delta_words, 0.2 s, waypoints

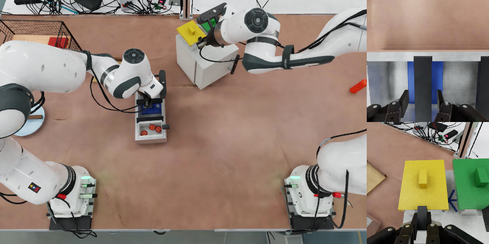R 79 763 646, -36 80 48, 82 3 57, 17. L -167 959 462, 0 100 0, 8 0 -100, 47. Camera 1044, 0 94 34, 100 0 0

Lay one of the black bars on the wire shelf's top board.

R right 0 tipaway 0 close 17 L tipaway 0 close 39
